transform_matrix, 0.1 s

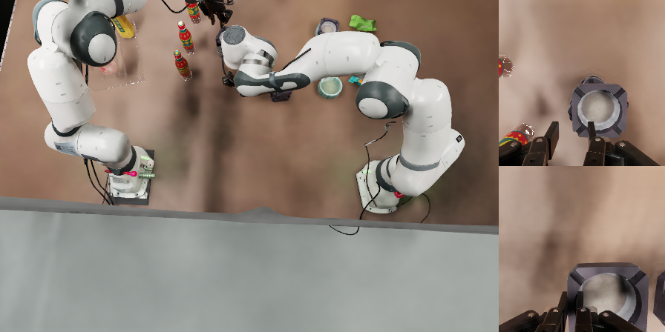R 332 86 88, -1 -1 -100, 25 -97 1, 12. L 575 189 156, 0 -1 -100, -33 -94 1, 36. Camera -202 12 1210, 18 1 -98, 6 -100 0
right matrix: 0.968 0.249 -0.006 0.332 0.249 -0.968 -0.010 0.086 -0.008 0.009 -1.000 0.088; gripper: 0.012
left matrix: 0.945 -0.328 0.003 0.575 -0.328 -0.945 -0.007 0.189 0.005 0.005 -1.000 0.156; gripper: 0.036

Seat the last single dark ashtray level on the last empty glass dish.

right matrix: 0.969 0.249 -0.003 0.335 0.249 -0.968 -0.011 0.041 -0.006 0.010 -1.000 0.131; gripper: 0.000
left matrix: 0.945 -0.328 0.003 0.575 -0.328 -0.945 -0.006 0.190 0.005 0.005 -1.000 0.156; gripper: 0.035
